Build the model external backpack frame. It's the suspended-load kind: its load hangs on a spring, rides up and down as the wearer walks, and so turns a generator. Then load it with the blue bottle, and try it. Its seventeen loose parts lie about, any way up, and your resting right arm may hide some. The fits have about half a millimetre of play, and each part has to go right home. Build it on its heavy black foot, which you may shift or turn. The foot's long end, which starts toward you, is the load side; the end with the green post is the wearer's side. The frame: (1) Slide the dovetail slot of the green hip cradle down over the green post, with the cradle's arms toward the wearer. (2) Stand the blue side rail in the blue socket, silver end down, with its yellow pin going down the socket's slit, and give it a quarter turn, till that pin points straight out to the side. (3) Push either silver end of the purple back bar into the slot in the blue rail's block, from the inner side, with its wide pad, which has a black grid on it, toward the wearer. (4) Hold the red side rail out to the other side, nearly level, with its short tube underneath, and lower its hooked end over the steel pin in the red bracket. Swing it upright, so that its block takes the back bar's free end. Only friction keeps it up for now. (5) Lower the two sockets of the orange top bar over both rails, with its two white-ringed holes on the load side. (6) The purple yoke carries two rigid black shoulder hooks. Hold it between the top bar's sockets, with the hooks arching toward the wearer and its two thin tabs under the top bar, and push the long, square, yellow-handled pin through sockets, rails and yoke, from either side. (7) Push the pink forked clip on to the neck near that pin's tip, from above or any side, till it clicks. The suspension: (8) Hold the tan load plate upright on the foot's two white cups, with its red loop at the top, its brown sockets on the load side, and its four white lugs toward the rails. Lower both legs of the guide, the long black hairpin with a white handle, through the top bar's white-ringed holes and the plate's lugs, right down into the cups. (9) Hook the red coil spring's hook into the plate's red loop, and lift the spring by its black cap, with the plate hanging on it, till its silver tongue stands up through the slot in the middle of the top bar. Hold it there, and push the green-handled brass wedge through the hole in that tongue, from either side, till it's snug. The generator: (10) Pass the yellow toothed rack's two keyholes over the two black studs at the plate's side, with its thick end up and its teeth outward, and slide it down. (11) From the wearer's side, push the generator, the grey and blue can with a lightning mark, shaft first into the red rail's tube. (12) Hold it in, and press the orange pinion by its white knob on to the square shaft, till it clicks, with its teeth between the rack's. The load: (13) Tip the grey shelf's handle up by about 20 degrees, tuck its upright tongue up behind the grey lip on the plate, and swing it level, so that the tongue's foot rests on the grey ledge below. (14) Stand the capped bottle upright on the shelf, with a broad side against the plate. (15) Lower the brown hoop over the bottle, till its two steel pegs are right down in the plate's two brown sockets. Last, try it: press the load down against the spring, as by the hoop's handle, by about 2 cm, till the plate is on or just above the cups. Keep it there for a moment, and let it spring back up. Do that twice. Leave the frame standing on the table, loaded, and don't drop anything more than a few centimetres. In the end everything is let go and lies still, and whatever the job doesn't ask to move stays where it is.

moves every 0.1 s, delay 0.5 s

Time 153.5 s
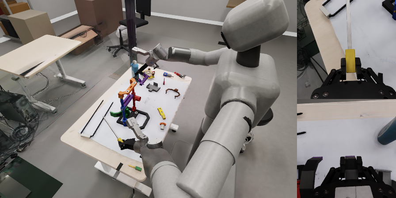C544 R479665483440576525540501591020e592634483 L464687362433554550572532562016e519599270

R508484469498488498490 L492487496498506511490
R506484469498488498490 L492489495497506509490
R505483469498488498490e494476509 L492488495497506509490
R504482468498488498490e492471510 L491486496498506511490
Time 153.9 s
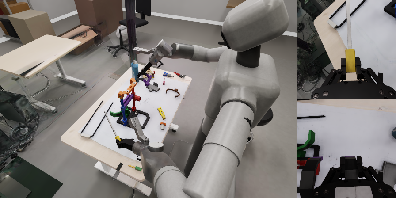C544 R483659471440579512525505597020e594629487 L462682361430546555572544554016e523599267

R504482471499488498490 L492488496498505510490
R502482470498488498490 L492489495498505510490
R501481466497487498490 L492487496498506510490
R500482469497488498490e486475502 L492488495498506510490
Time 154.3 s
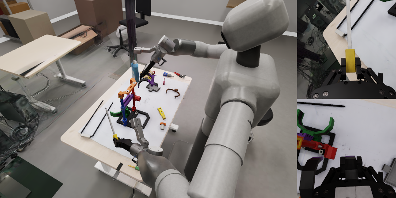C544 R487654459443582498508508599020e594623489 L460677360430538560569556545016e525598265

R498481470497488498490e484470502 L491487496498506511490
R498480473499487497490 L490487496497506511490
R497482475498489498490 L491487496498505510490
R495482473497488498490 L491486497498506511490
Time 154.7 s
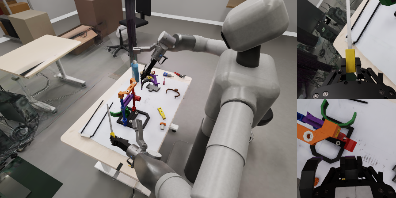C544 R489647446447584485491511599020e589615491 L457672360430530565564568537016e527597264

R494481470497485497490e485444497 L491484497497507513490
R494484482500489498490e489451496 L492488497498505509490
R492484487500489498490 L491487497498506510490
R492484479497485497490 L491484498497508514490
